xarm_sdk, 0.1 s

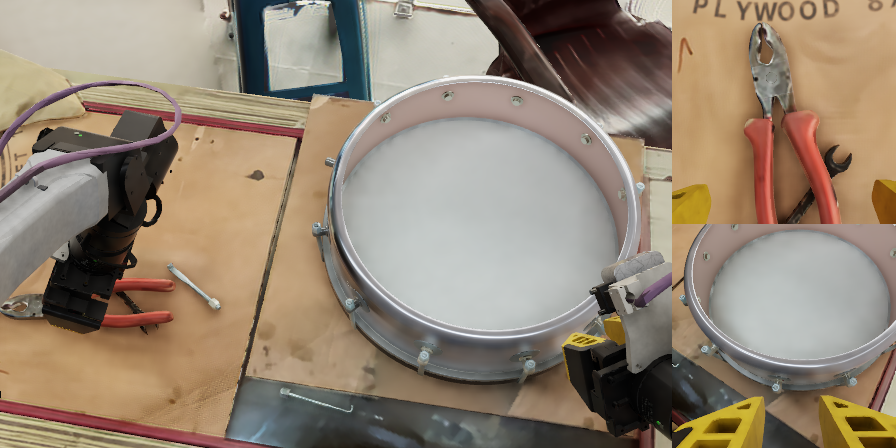R 242 -185 226, 66 38 -65, 50 -87 0, 28. L 309 336 80, -3 44 -90, 100 -2 -4, 80. Camera -34 -10 888, 48 8 -87, 12 -99 -3
right.set_servo_cartesian([242.1, -185.2, 226.3, 179.9, -49.1, 29.9])
right.set_gripper_position(252)
left.set_servo_cartesian([308.7, 336.4, 79.9, -177.5, -26.0, 88.0])
left.set_gripper_position(719)

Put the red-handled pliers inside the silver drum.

right.set_servo_cartesian([242.3, -185.3, 226.0, 180.1, -49.1, 29.6])
right.set_gripper_position(246)
left.set_servo_cartesian([301.9, 349.8, 80.5, -179.3, -33.0, 99.3])
left.set_gripper_position(724)
